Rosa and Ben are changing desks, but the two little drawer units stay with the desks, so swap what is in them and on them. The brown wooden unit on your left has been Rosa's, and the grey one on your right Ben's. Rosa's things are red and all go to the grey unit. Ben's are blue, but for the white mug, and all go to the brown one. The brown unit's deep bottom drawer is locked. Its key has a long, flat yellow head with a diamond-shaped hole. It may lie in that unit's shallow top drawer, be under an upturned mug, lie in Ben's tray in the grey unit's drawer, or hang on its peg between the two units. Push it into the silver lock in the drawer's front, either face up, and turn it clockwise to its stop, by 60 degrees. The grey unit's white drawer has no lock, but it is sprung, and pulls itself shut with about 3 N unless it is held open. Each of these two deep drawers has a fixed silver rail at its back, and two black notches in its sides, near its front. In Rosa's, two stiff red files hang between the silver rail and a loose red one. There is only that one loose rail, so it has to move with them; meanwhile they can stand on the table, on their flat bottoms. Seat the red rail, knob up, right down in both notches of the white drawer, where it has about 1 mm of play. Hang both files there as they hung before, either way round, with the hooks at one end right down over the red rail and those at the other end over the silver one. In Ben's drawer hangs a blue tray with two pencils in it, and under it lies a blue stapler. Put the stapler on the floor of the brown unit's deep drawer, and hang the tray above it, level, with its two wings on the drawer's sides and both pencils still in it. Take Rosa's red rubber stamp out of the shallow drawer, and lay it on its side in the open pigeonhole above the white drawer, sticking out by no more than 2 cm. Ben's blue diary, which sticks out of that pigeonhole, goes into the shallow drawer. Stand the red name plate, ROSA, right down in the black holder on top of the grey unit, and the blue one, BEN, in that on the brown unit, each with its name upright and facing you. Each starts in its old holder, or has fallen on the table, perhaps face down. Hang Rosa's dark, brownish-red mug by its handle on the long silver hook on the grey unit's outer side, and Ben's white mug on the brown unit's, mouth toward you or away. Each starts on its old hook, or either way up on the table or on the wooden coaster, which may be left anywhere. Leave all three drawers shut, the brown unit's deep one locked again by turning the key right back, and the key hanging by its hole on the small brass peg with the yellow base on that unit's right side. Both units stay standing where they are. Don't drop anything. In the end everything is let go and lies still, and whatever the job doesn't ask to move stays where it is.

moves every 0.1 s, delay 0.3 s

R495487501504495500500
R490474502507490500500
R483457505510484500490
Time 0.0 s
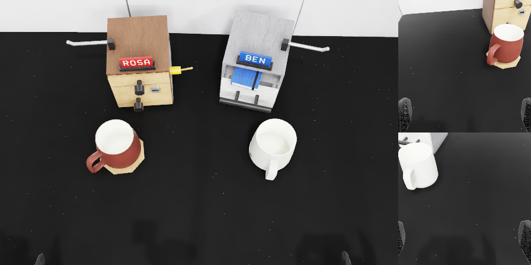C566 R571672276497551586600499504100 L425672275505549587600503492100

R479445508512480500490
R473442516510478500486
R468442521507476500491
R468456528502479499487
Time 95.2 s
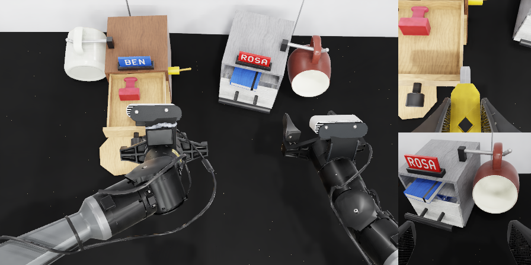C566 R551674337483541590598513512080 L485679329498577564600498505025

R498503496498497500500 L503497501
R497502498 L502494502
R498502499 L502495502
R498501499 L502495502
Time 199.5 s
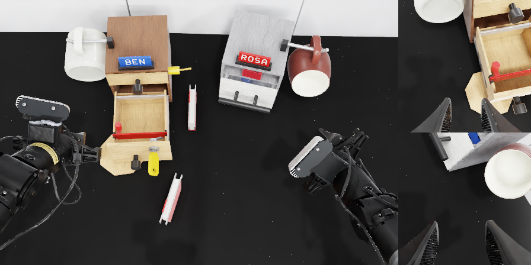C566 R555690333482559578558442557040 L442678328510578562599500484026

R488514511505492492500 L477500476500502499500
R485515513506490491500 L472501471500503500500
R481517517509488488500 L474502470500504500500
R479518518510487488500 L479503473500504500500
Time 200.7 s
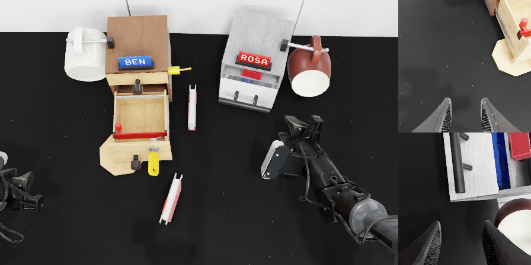C566 R544701345475548584525419554036 L423677310513576563598501478026

R490504506504495497500
R490504506505495497500
R490504505504495498500
R492502503503496498500
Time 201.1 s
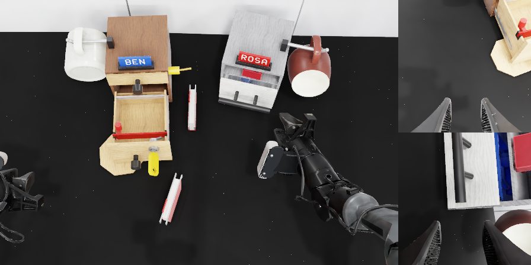C566 R542703348473545585520416551036 L423677310514576563598500478026

R493501501502497499500
R494501500
R495501500
R495502500
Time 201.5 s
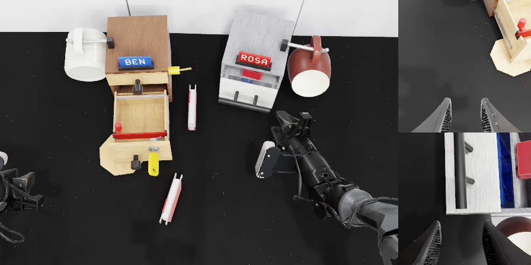C566 R541704349472543586516414549036 L423677310514576563598500478026

R496501500
R497500500
hold
hold
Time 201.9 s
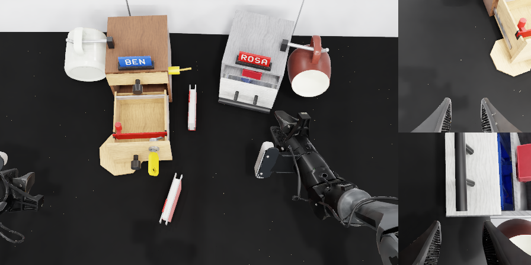C566 R540704349471542586515414548036 L423677310514576563598500478026

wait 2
R498504508
R497508517
R493510520500499500500
R491509519500498500500
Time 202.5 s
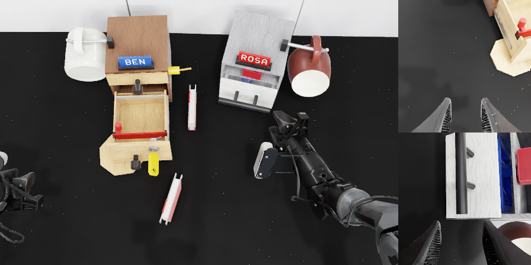C566 R539704349470542586515413548036 L423677310514576563598500478026

R493507516
R495506514
R498505510
R499504507
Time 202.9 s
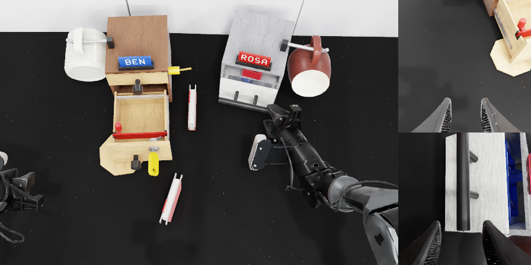C566 R536707355469542585513413548036 L423677310514576563598500478026

R500503503
R501502501
hold
hold
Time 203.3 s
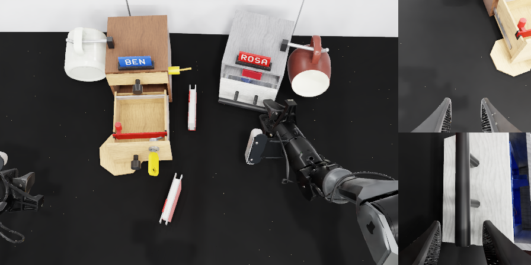C566 R535708359468542585513413548036 L423677310514576563598500478026

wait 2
R501500500499501501465
R501500500500501501465
R501500500500501500480
R501500500500500500488
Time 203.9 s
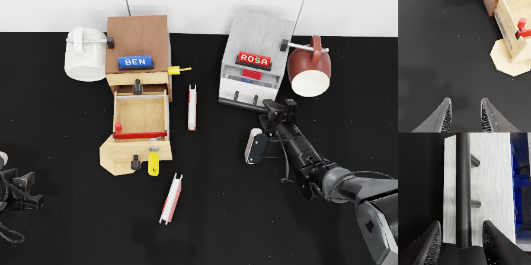C566 R535709359468542585513413548028 L423677310514576563598500478026

R501500500500500500488
R501500500500500500488
R498500492
R496501485
R493501472
R490502462
R489502456
